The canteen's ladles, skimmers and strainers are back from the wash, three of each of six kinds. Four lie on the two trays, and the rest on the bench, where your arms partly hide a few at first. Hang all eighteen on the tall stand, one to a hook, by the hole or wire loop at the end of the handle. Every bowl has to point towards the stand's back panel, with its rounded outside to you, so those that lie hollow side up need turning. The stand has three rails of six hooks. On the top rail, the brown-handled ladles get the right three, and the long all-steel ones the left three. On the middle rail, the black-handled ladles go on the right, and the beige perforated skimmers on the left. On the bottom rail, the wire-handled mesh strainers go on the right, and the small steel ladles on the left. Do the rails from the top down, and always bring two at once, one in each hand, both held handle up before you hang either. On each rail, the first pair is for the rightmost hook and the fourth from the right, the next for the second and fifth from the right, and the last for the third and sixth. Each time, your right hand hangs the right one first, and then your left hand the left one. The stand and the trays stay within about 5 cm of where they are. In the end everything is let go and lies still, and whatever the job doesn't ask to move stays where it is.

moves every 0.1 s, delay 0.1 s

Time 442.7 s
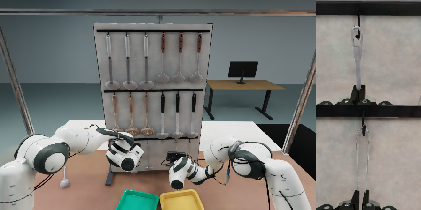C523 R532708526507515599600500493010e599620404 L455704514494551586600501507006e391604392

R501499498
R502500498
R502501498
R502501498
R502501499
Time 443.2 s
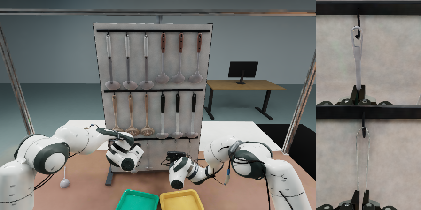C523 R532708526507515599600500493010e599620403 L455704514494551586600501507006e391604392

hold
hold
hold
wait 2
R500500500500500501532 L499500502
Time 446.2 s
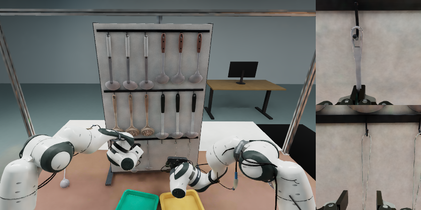C523 R531706509505517598600501495042e600612394 L455708520495550586600501505006e392607396

R500496495
R500496496
R500496497
R500497498
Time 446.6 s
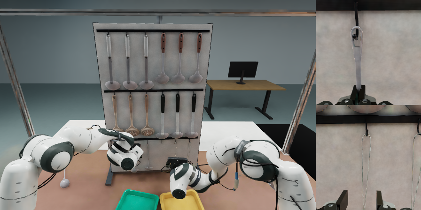C523 R531705508505517598600501494042e600611394 L455708520495550586600501505006e392607396

R500498498
hold
hold
hold
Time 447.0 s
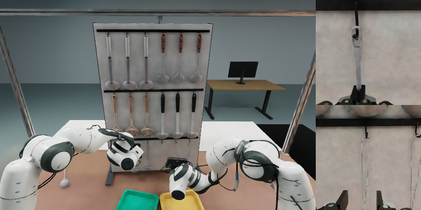C523 R531705507506515599600501493042e599611394 L455708520495550586600501505006e392607396

hold
hold
hold
hold
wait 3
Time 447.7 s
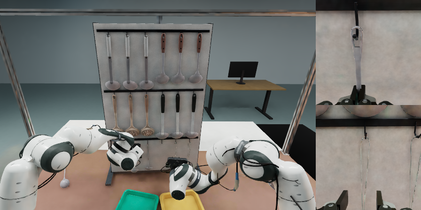C523 R532705507507515599600501493042e600611394 L455708520495550586600501505006e392607396

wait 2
L499500500500500501531
L500500500500500501531
L499500500500500501531
L500500500500500501520
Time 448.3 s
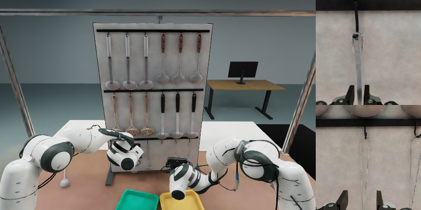C523 R532705507507515599600501493042e600611394 L455708520495550586600501505030e392607396

L499500500500500501508
hold
hold
hold
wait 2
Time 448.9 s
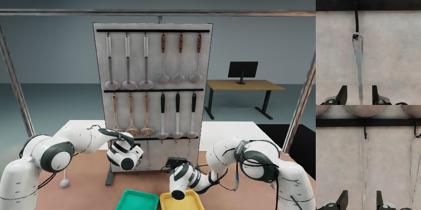C523 R532705507507515599600501493042e600611394 L455708520495550586600501505037e392607396

hold
hold
R514502501497503495488 L501493487
R529504501494506490488 L502486475
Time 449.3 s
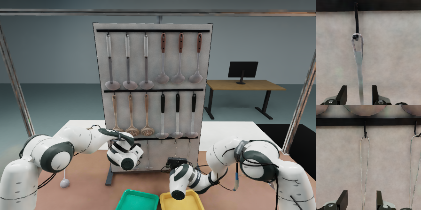C523 R532705507507516598600500493042e600611394 L455708520495550586600502505037e392607395

R531504501493506490488 L502485473
R537502500492507489500 L498479464499499500500
R543501498491508488500 L494476458497498500500
R537497496492506490500 L491479462497497500500
